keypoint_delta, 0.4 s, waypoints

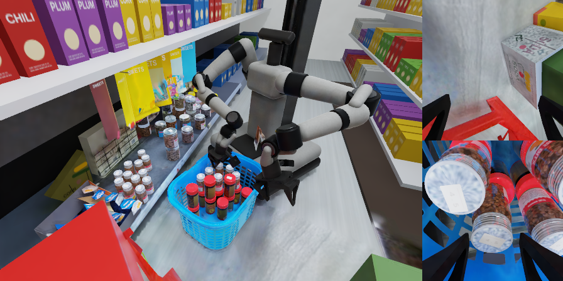R 34 688 802, -11 99 11, -72 0 -69, 51. L 222 551 464, 30 88 -36, 66 -47 -59, 89. Camera 761, 0 56 83, 100 0 0

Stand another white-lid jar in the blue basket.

R509450493503500502498499494 L500500500
